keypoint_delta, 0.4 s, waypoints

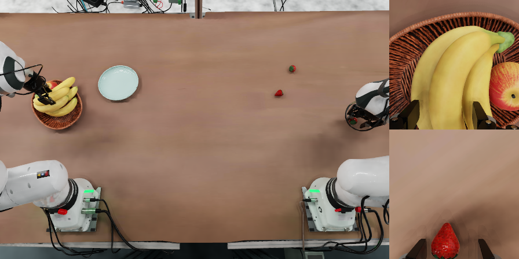R 732 1003 403, 0 100 0, 83 0 -55, 61. L -655 922 498, 0 100 1, -44 -1 90, 64. Camera 1024, -1 94 35, 100 1 0

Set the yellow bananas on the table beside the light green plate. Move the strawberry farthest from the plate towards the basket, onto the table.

R497500507504500498497501504 L499504503499499503501499494
